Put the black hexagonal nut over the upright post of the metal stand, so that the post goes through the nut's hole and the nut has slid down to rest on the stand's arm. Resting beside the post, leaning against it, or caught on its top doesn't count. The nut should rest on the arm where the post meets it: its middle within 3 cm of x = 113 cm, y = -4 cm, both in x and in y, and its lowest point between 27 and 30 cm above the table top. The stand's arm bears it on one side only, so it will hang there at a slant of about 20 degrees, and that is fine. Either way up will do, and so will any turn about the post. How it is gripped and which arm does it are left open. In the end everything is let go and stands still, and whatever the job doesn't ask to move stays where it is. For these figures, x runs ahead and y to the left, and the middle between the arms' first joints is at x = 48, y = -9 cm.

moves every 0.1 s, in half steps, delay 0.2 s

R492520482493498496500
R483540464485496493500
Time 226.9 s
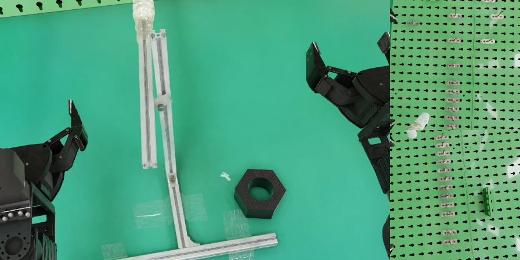C558 R553625373474490596596509527112e583635233 L440632345480492598598497520112e462639205

R479552453482494490500e544510466
R480556449482494490500e556508469
R480556449482494488500
R476558450482494490500
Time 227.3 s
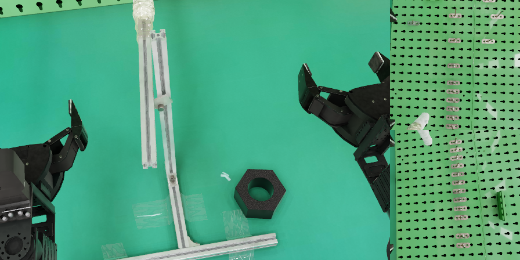C558 R550634365471503596595507529112e587636228 L440632345480492598598497520112e462639205

R477558452482494490500e543500482
R479560453482494490500e551496490
R487542467488494489500
R484542468488494491500
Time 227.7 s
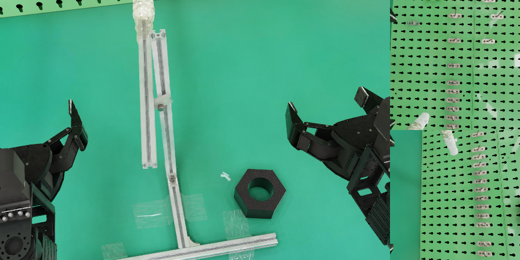C558 R545646356468517593595505531112e594637224 L440632345480492598598497520112e462639205

R483552466483494492500
R478562459479494492500e531494500
R486542470487496493500e533492507
R487542475488494489500
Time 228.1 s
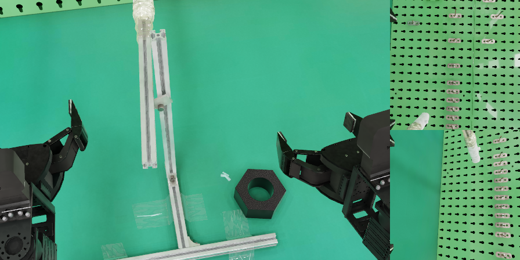C558 R542656349466530589594504534112e598636223 L440632345480492598598497520112e462639205

R485554472484494490500
R480564467481494492500
R486546479487496493500
R485548483487496493500e509494516
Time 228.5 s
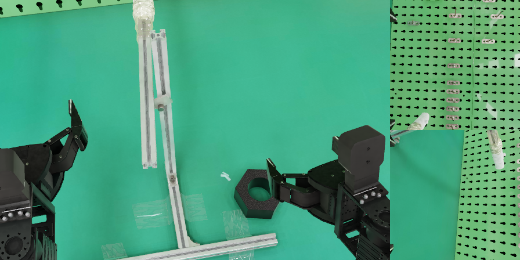C558 R539667344465541584593502538112e601635224 L440632345480492598598497520112e462639205

R483558482483496492500e508492522
R490568481482494488500
R490548488488496491500
R491540494489496494500
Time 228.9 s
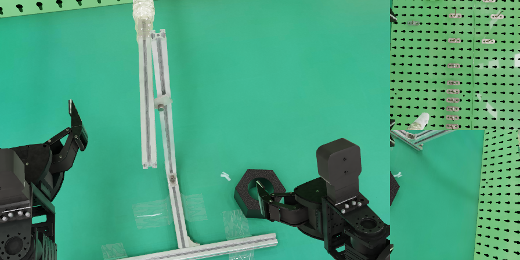C558 R536678340465552578592501540112e601635226 L440632345480492598598497520112e462639205

R490538498491496496500
R492536500491496496500
R494530501493498496500e501492525
R493522503495498497500e503490523
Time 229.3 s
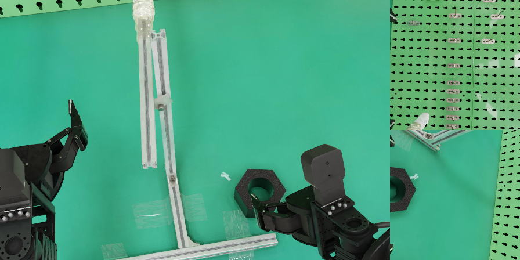C558 R535686339466559573591500542112e600634229 L440632345480492598598497520112e462639205

R499518504
R500514502497498497500
R498514500
R498514502496498499500
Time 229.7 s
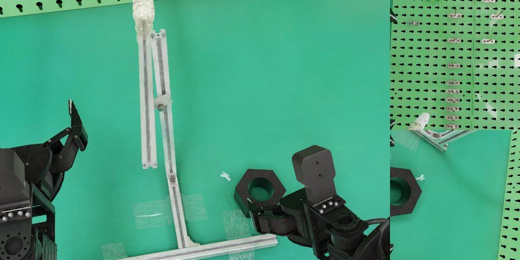C558 R535691339466562571590500543112e599633232 L440632345480492598598497520112e462639205

R496516499494498499500
R496510501
R494502501e506494511
R496500499e508494510
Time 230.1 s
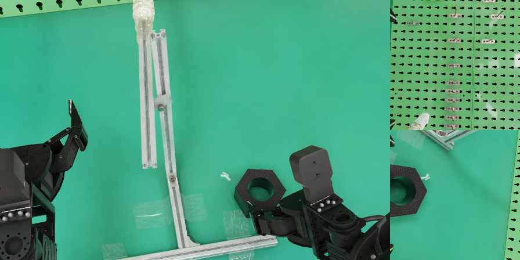C558 R535693339466564569590500544112e599633234 L440632345480492598598497520112e462639205

hold
hold
hold
hold
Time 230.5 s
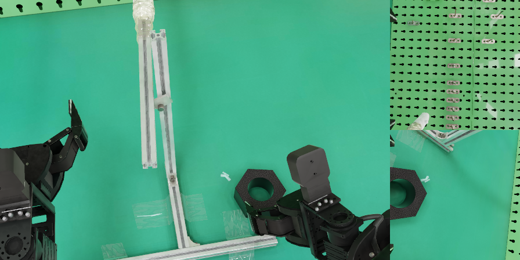C558 R534693339466565568590501544112e599632235 L440632345480492598598497520112e462639205

R494518507
R489534512
R482554517500496500500
R479562522
R486542516
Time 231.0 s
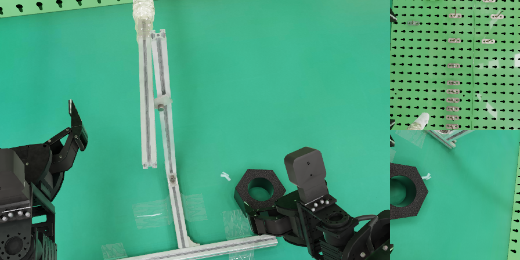C558 R533699341465564569589500545112e596632237 L440632345480492598598497520112e462639205

R488524510e484490525
R489520512e486488526
R498522510
R496514507
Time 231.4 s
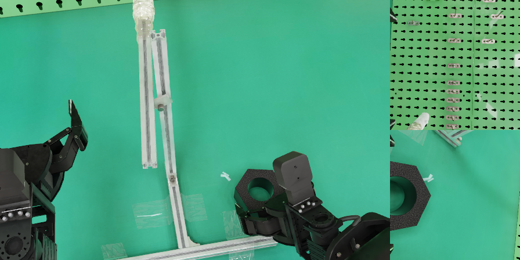C558 R531707344465564568589500545112e591631241 L440632345480492598598497520112e462639205

R491504502500498500460
R494500501500498500460
R494498499500498500460
R496500499500500500460
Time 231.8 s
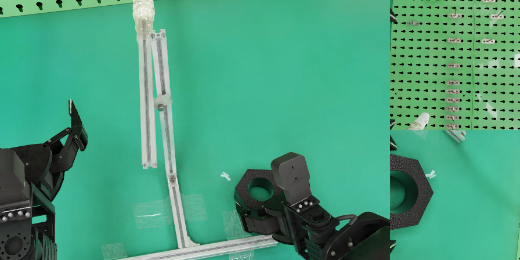C558 R531709345465564568589500545088e589630243 L440632345480492598598497520112e462639205

R498500500500500500460
R496500499500500500460
R498500500500500500460
R498480500
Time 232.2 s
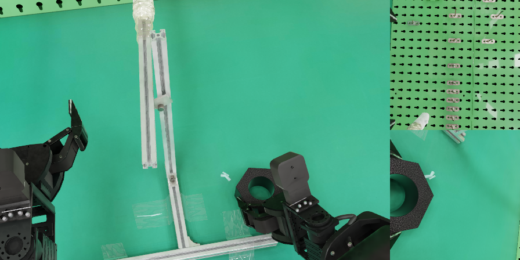C558 R530709345465564568589500546085e590630243 L440632345480492598598497520112e462639205

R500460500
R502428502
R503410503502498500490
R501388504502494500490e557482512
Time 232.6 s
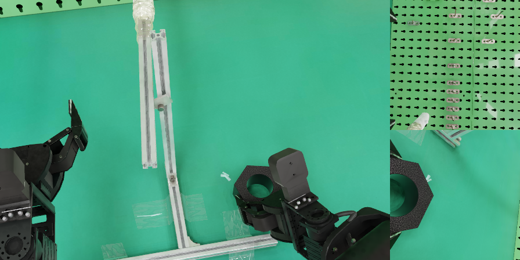C558 R530702344465565567589500546085e593629243 L440632345480492598598497520112e462639205

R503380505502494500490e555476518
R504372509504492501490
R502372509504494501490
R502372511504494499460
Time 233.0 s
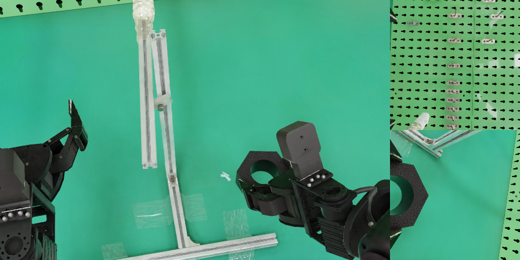C558 R529680343462565565587501550076e602626245 L440632345480492598598497520112e462639205

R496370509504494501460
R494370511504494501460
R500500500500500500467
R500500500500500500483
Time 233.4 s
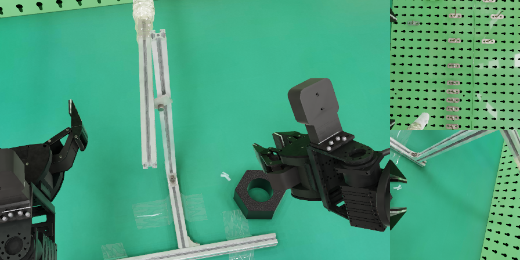C558 R528656344459565564584500554017e605622249 L440632345480492598598497520112e462639205

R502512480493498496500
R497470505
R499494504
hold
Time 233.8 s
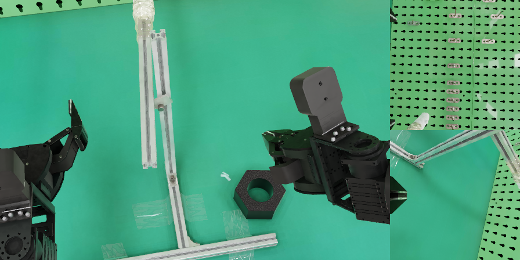C558 R528656344459565564585500553000e605622250 L440632345480492598598497520112e462639205

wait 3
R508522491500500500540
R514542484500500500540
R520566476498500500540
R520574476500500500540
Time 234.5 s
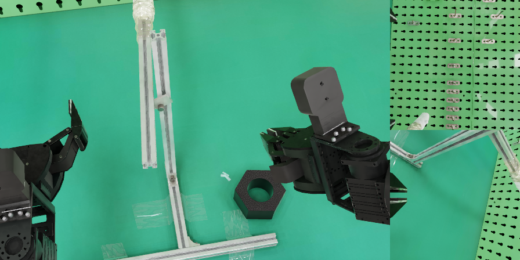C558 R529659343459565564585500553027e606622248 L440632345480492598598497520112e462639205

R519566479498500500540
R515568479498500500540
R513566486500500500540
R512572482498500500533
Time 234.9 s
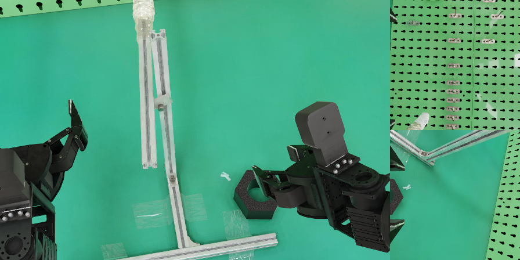C558 R532671340459564565585500553078e609625243 L440632345480492598598497520112e462639205

R510544490498500500520
R506536493498500500509
R500532500
R499536496
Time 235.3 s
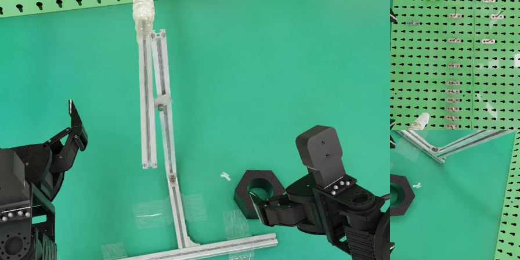C558 R534680339459564565585500553112e609626240 L440632345480492598598497520112e462639205

R497528495
R498524498
R498520498
R498518498
